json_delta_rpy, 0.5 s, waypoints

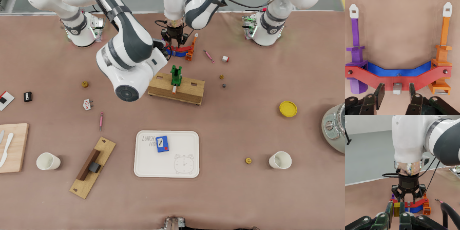R 291 -62 306, -85 18 -50, 21 98 -1, 11. L 115 8 81, 0 0 -100, 23 97 0, 40. Camera 852 20 1050, -33 -2 -94, -1 100 -2

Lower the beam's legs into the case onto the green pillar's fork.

{"right": {"position": {"x": 0.7, "y": 0.0, "z": 0.2}, "rotation": {"roll": 0.2, "pitch": -0.1, "yaw": 0.3}, "grip": 0.00}, "left": {"position": {"x": 2.0, "y": -2.0, "z": -10.0}, "rotation": {"roll": 0.3, "pitch": 0.0, "yaw": 0.0}}}
